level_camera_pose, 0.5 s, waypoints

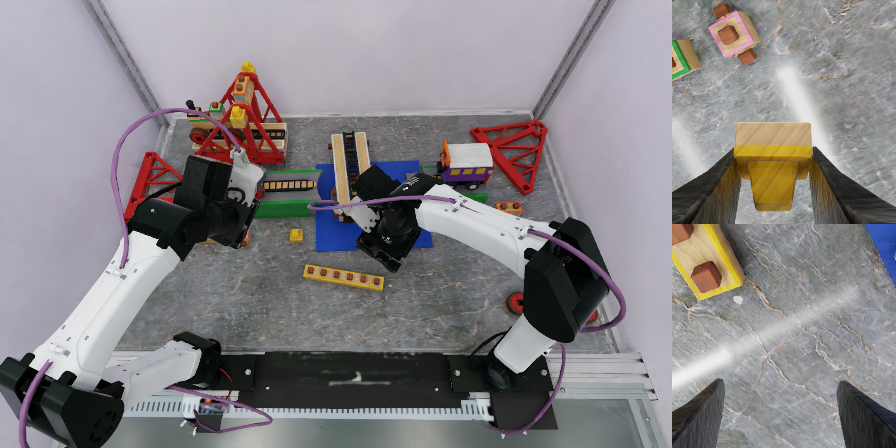R 106 752 335, -12 99 10, 56 -1 83, 55. L -224 662 364, 13 81 56, 89 16 -44, 31. Camera 850, -3 87 49, 100 3 0
R526688334488599510556499583055 L444665341513581556589516456031

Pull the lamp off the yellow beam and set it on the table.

R557674339486589543592496539055 L466676333516590540544530415017
